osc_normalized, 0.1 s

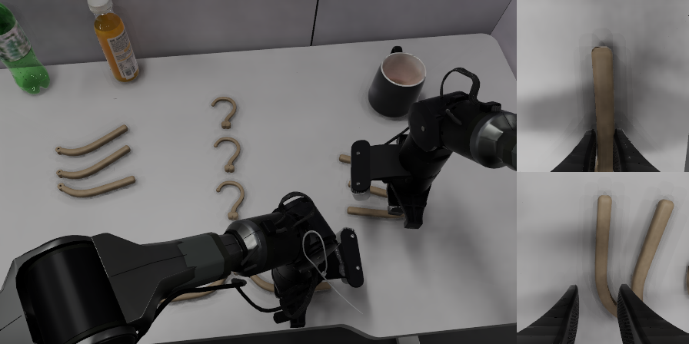R 299 -255 68, 0 0 -100, 99 -15 0, 26. L 187 -80 13, -2 1 -100, -100 3 2, 12. Camera 6 -18 714, 49 -4 -87, -7 -100 0

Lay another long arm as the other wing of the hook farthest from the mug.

[0.000, 0.000, 0.000, 0.000, 0.000, 0.000, 0.47, 0.000, 0.000, 0.000, 0.000, 0.000, 0.000, 1.00]
